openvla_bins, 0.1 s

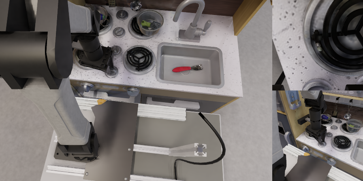R -97 -81 682, 1 35 93, 27 -90 34, 27. Camera 703, 0 -35 -94

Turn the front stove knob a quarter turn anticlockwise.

129 126 120 135 129 127 94
